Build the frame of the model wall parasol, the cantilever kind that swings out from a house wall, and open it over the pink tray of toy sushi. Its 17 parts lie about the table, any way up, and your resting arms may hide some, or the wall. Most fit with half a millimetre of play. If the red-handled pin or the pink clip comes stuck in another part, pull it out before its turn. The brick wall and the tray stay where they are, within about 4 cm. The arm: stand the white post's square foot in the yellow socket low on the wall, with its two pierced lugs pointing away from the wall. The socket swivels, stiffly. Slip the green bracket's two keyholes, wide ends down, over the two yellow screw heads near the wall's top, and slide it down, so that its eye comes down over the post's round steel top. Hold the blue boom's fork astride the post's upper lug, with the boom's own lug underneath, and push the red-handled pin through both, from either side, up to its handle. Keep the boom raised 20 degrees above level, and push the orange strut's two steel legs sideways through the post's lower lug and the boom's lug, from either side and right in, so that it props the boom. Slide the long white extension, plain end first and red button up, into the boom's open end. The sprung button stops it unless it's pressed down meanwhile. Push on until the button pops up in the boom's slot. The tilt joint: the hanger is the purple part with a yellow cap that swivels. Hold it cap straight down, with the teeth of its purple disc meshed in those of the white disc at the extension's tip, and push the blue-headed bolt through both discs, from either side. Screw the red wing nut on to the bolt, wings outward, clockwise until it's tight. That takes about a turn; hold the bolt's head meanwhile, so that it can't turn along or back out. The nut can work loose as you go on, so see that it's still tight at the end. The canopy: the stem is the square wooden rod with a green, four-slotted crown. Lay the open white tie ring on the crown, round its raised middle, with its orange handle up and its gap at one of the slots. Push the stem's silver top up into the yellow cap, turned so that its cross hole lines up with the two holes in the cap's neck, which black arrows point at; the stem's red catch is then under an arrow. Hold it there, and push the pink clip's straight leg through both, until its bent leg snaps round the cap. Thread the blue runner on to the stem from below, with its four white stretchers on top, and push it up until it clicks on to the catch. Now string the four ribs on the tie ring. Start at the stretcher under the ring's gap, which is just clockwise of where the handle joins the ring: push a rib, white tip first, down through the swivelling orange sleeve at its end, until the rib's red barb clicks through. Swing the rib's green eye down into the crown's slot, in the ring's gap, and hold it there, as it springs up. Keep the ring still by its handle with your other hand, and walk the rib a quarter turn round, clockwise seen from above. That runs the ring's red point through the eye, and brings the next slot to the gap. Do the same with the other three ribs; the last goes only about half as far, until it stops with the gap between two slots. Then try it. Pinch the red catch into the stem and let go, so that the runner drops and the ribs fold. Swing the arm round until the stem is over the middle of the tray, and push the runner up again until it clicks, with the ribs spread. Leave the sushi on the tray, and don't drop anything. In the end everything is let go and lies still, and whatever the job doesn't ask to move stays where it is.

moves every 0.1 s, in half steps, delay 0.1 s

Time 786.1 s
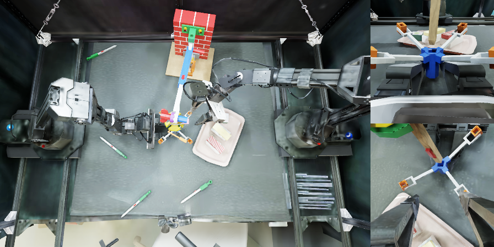C577 R511690301439571466474523594045 L497712297599512500500500600020

L490488499
L490490499
L490490499
L490490501
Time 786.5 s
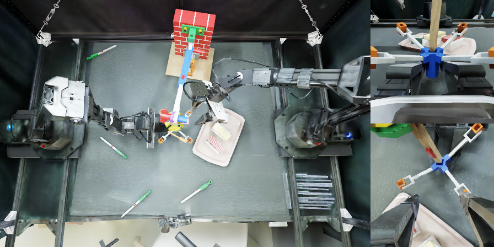C577 R511690301439571466474523594045 L497710297599512500500500600020

L490490499
L490488499
L490488499
L488494499
